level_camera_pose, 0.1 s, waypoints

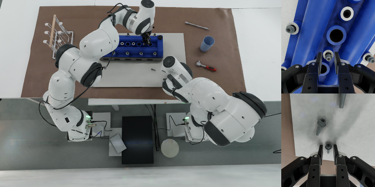R 276 1127 461, 37 92 11, -27 -1 96, 24. L 29 1037 687, -1 100 0, -37 0 93, 27. Camera 1149, 0 96 29, 100 0 0
R569782365537592511473499596024 L507759422499600500463500593027

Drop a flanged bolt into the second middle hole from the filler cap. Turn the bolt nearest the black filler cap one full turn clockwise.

R569782365537592510474500597000 L507759422499600500462500593000
